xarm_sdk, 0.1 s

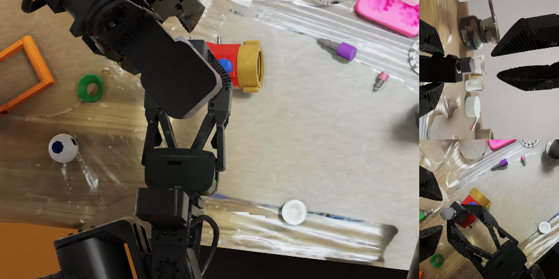R 314 18 194, 2 1 -100, -67 74 -1, 38. L 314 22 100, 99 -2 -10, -3 -99 -12, 39. Camera 146 -210 901, 8 25 -96, 2 -97 -25
right.set_servo_cartesian([313.7, 18.3, 194.2, -179.6, 1.2, -137.7])
right.set_gripper_position(342)
left.set_servo_cartesian([314.1, 21.7, 100.3, -129.9, -80.9, -51.8])
left.set_gripper_position(353)

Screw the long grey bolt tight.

right.set_servo_cartesian([314.5, 18.3, 188.2, -179.6, 1.3, -136.5])
right.set_gripper_position(354)
left.set_servo_cartesian([314.1, 21.5, 100.3, -129.9, -80.8, -51.8])
left.set_gripper_position(0)
